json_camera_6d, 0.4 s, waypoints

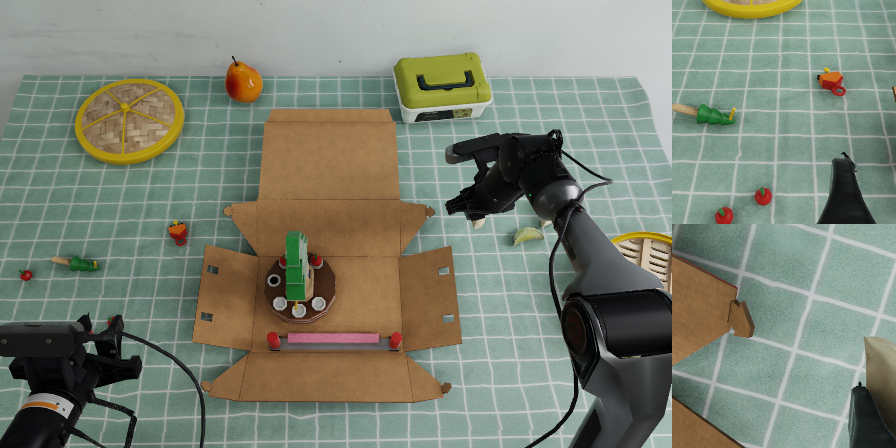R 241 -24 883, -5 30 95, 95 -27 13, 25. L -304 131 664, 0 -51 86, 100 0 1, 35. Camera 851, 0 -47 -88
{"right": {"position": [0.241, -0.024, 0.883], "rotation": [-0.294, -0.917, 0.269, 0.954, -0.266, 0.135], "gripper": 0.025}, "left": {"position": [-0.304, 0.131, 0.664], "rotation": [0.005, -0.863, -0.506, 1.000, 0.003, 0.006], "gripper": 0.035}}

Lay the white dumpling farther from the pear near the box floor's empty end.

{"right": {"position": [0.189, 0.004, 0.874], "rotation": [-0.189, -0.943, 0.273, 0.981, -0.172, 0.084], "gripper": 0.020}, "left": {"position": [-0.304, 0.131, 0.664], "rotation": [0.006, -0.863, -0.505, 1.000, 0.003, 0.007], "gripper": 0.036}}
